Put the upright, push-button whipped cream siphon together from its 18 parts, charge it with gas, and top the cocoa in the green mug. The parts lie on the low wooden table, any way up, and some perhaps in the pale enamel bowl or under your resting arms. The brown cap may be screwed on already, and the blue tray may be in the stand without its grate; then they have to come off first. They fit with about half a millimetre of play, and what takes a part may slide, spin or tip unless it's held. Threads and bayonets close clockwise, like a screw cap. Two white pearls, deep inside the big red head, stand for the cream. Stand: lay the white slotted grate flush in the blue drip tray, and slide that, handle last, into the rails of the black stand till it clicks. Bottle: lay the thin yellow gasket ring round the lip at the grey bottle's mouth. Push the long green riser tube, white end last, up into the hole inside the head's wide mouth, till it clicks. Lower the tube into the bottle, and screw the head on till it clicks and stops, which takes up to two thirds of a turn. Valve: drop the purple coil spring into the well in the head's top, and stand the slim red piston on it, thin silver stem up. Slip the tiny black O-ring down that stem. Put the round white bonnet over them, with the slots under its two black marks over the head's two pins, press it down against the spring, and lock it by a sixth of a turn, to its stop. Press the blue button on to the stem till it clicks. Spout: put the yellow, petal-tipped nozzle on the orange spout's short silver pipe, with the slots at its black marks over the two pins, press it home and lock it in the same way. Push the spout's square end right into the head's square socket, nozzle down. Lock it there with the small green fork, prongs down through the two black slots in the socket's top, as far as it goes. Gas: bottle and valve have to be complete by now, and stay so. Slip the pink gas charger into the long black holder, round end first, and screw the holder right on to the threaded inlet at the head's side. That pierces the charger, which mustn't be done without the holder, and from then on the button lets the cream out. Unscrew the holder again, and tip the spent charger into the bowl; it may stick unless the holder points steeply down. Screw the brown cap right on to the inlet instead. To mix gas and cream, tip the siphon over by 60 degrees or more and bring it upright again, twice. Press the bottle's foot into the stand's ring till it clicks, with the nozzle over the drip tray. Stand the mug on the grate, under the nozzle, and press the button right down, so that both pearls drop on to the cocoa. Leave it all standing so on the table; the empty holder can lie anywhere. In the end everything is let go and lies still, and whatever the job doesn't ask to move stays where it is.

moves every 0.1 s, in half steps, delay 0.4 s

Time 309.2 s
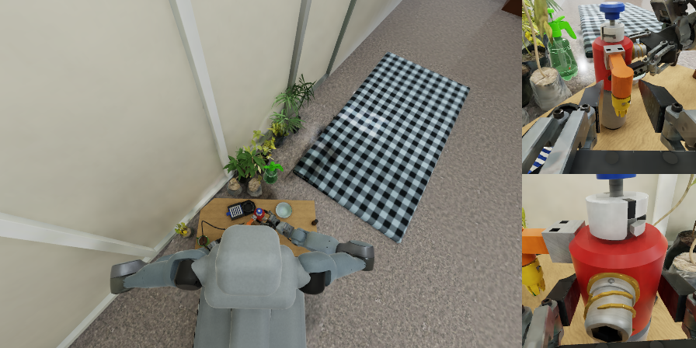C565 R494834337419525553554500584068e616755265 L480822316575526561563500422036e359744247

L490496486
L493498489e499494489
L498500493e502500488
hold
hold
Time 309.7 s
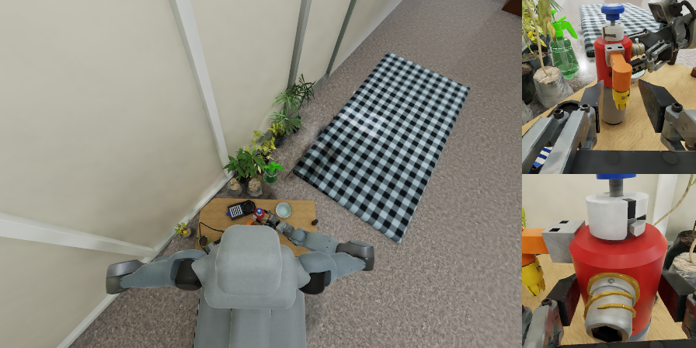C565 R494834337419525553554500584068e616755265 L477821313575525561563500422036e358740246

hold
hold
hold
hold
R499490496502484501490 L489514501506508521500
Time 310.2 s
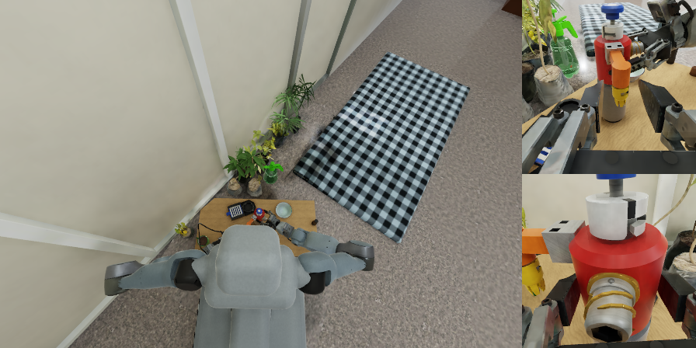C565 R494834337419525553554500584068e616755265 L476821313575526561563500422036e357739245

R498480493502468501490 L479526501512518542500
R505482504503468499490 L468528506514526553500
R508482521506472500490 L470526509514528555500
R504484520506470502490 L472526510514532553500
R502484520506466502490e486508531 L474524508513536551500
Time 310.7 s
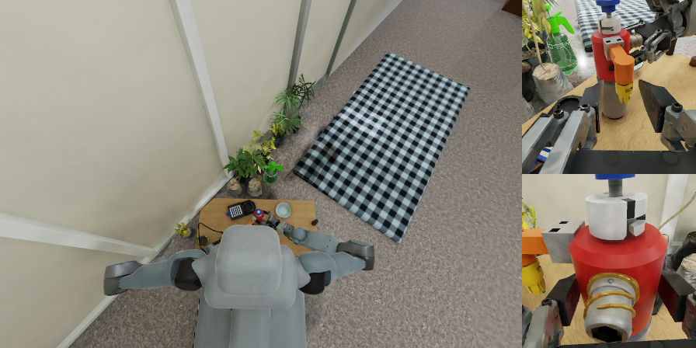C565 R493834333412525541543502590068e616754267 L474825312574535557557511418036e356737247

R503484522506466502490e482512530 L470526509513540551500
R503482528508470502490 L471526512512542548500
R502484532508486502490 L471528512508544545500
R501484534506500502490 L470526513509546543500
R502482526504504501490 L472526514508548540500
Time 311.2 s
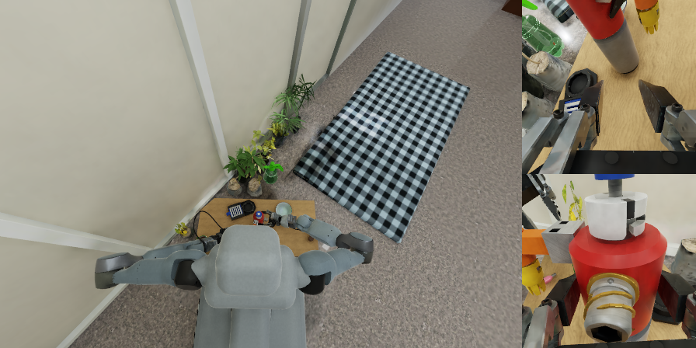C565 R493834330404525511512503599068e614753274 L467834311565565539515540409036e354729253

R501482523504504501490 L473528512505550537500
R501482523506504502490e501504490 L471530512501552536500
R501482521506504502490e499506489 L468532513499552535500e523562526
R499482521 L470532513496554530500e530566531
R499482521 L470532513495556528500
